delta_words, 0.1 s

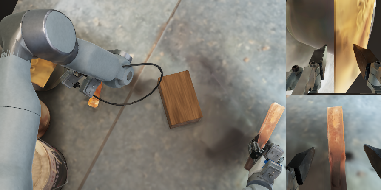R 436 1244 153, 38 64 66, 87 0 -49, 76. L -294 1142 415, -73 60 33, -54 -80 25, 40. Camera 1329, 0 97 25, 100 0 0

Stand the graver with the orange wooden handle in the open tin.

R right 0 open 1 L right 24 up 14 near 9 tipright 1 open 1
